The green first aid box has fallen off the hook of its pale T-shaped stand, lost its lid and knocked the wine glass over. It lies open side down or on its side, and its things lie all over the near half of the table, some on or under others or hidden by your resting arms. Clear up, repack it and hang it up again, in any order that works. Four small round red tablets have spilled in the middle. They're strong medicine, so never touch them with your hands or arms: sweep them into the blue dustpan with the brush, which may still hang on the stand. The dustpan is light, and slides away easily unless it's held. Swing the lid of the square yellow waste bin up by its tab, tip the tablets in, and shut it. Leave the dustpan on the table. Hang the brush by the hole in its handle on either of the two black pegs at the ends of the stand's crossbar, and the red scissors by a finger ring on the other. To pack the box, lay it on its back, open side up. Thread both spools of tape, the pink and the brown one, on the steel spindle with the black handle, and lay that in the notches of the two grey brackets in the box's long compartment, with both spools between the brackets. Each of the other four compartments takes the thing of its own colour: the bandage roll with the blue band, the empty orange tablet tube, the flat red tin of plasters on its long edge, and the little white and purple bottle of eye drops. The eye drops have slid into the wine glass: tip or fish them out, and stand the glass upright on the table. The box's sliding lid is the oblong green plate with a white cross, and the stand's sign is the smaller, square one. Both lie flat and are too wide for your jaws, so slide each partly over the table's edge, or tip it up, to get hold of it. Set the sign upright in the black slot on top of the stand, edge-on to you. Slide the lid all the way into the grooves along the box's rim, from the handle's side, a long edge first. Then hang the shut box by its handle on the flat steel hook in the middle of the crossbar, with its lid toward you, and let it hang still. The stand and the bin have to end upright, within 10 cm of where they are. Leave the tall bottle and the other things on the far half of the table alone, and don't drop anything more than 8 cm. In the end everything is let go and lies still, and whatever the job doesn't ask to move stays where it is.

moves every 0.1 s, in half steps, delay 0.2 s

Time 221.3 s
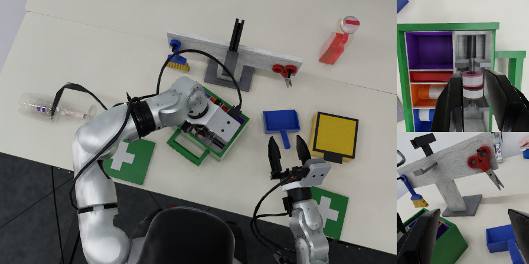C575 R545700299481504598594529517061e555701210 L506712305527594481441501419020e455662290

R511528495505470430500 L504492499
R513526494505470430500 L504492499
R514526492503470431500 L504494499
R514526492503468431500 L504494499
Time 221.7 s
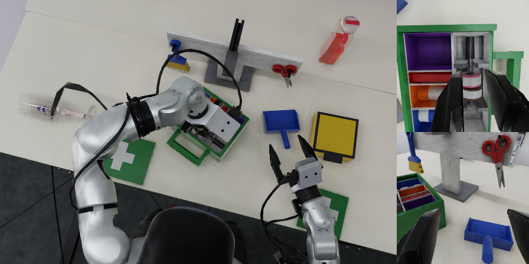C575 R546706298466513593593490535061e560697210 L506711305528594480441501420020e455661290

R518526489504466432500
R519524486504464432500
R522524483502462433500
R524522483502462433500
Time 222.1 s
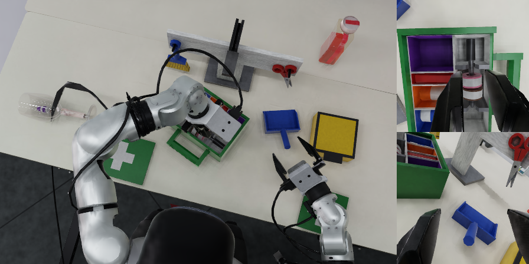C575 R548710295455527585573456553061e565692212 L507711305529594480440501420020e455661290

R528522482501462435500
R530522479501460435500
R531522479499460436500
R535520476499458436500
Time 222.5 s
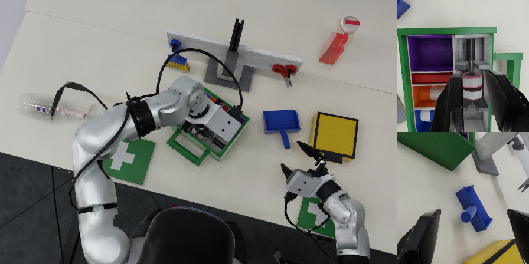C575 R552715292449548571531433568061e568686215 L506711305529594480441501420020e455661290

R537520475497458438500
R541518474495458439500
R542518474494458440500
R546518473492456440500
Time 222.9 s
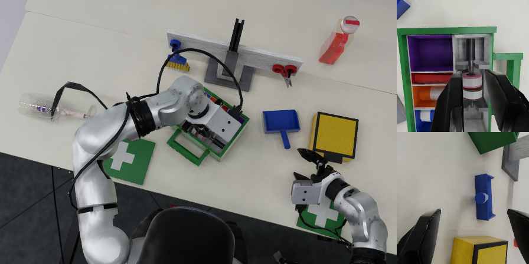C575 R556717288451565558492430571061e571682219 L506711305529594480441501420020e455661290

R548516472490456441500
R550518470488456441500
R552516469486456442500
R554516470486456442500
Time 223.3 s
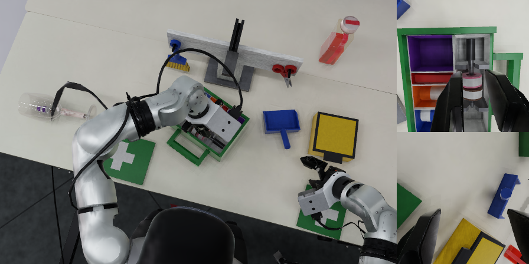C575 R562720283463583542450444566061e572678223 L506711305529594480441501420020e455661290

R556514472484456444500
R556512472481458447500
R551508475483464453500
R545508477482468459500
